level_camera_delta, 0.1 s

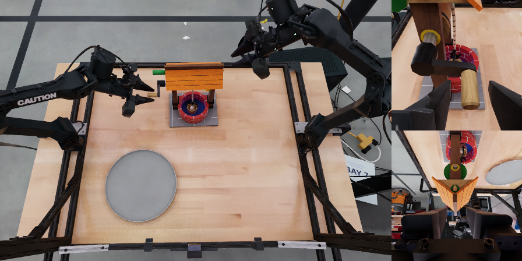R 133 619 475, -76 64 -4, 5 0 -100, 32. L -145 750 422, 87 49 4, 4 1 -100, 35. Camera 933, 2 93 36, 100 -2 0

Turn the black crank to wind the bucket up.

R500500500500500500501 L501501500500500501465
